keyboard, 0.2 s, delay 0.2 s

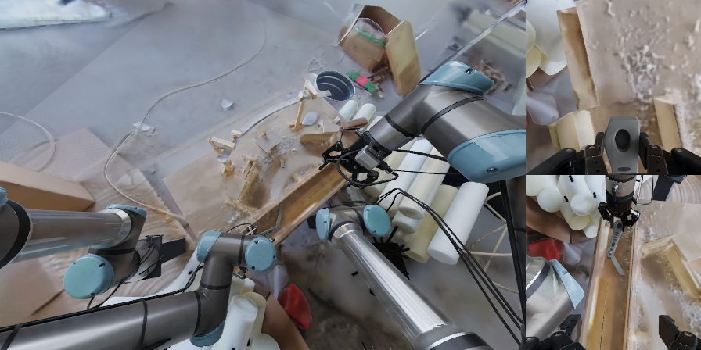R 264 440 137, -24 93 -27, -69 3 72, 88. L 31 702 -80, 0 100 -1, -43 1 90, 43. Camera 765, 8 95 31, 100 -9 0

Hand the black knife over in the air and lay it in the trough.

L> d1 f8 w1 x40
